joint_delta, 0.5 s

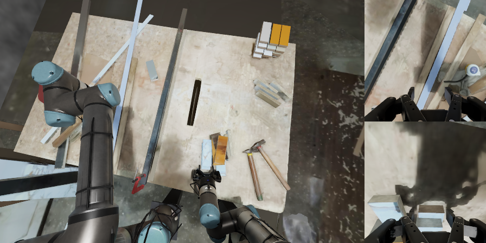R joints 116 -69 160 -213 -102 17, 297 22 17, 56 5 -83, -9 100 -1, 68. L joints 112 -72 85 -105 -90 -3, 524 566 230, 3 1 -100, -42 91 0, 66. Camera 330 97 935, 22 10 -97, 14 -99 -7

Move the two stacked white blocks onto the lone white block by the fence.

R534481459568482530443 L500500500500500500499
